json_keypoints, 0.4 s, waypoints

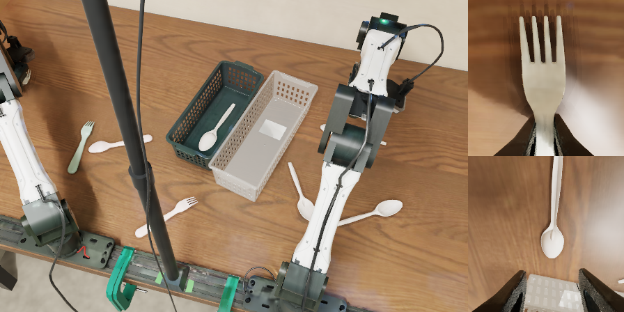R 467 -293 113, 8 4 -100, -100 2 -8, 43. L 367 582 16, 2 4 -100, 1 -100 -4, 13. Camera -278 -197 977, 52 14 -84, 26 -97 0
{"right": {"points": [457.6, -298.1, 232.2, 498.8, -294.0, 115.2, 435.8, -292.9, 110.1]}, "left": {"points": [363.8, 577.5, 135.9, 366.7, 565.1, 15.4, 366.4, 598.4, 16.6]}}

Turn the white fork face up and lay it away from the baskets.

{"right": {"points": [474.4, -315.7, 202.9, 506.9, -318.7, 83.3, 444.8, -316.1, 82.5]}, "left": {"points": [363.8, 577.5, 136.1, 366.7, 571.8, 15.9, 366.6, 591.8, 16.6]}}
